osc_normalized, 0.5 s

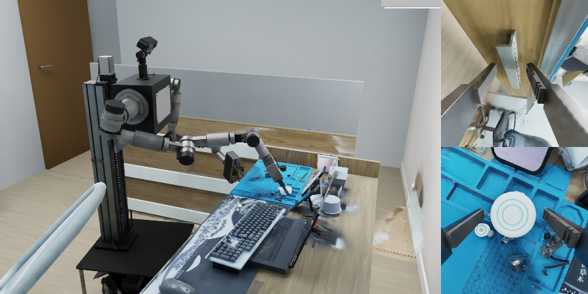R 763 -123 31, 50 11 -86, 22 -98 0, 75. L 558 110 -51, 63 -75 -21, 13 -16 98, 38. Base. Camera 725 -1730 809, -15 93 -34, 99 16 0

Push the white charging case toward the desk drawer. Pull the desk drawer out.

[0.001, 0.000, -0.012, 0.000, 0.000, 0.000, 0.75, 0.015, -0.011, -0.008, 0.000, 0.000, 0.000, 1.00, 0.000, 0.000, 0.000]
